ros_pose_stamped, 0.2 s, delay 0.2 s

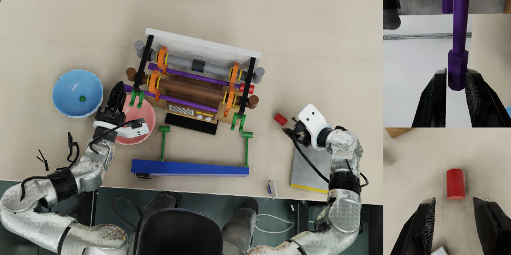R 357 -227 33, 41 58 -70, 81 -59 -2, 36. L 358 195 155, 99 -13 -2, -2 1 -100, 17. Camera 77 -5 940, 26 3 -97, 13 -99 0
right_pose: {position: {x: 0.3565, y: -0.2271, z: 0.0326}, orientation: {x: -0.824, y: -0.416, z: -0.339, w: 0.182}}
right_gripper: {position: 0.0361}
left_pose: {position: {x: 0.3576, y: 0.1953, z: 0.1547}, orientation: {x: -0.470, y: 0.540, z: -0.522, w: 0.464}}
left_gripper: {position: 0.0166}

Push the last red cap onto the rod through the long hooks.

right_pose: {position: {x: 0.3641, y: -0.2203, z: 0.0193}, orientation: {x: -0.826, y: -0.413, z: -0.339, w: 0.181}}
right_gripper: {position: 0.0351}
left_pose: {position: {x: 0.3576, y: 0.1953, z: 0.1546}, orientation: {x: -0.470, y: 0.539, z: -0.522, w: 0.465}}
left_gripper: {position: 0.0011}
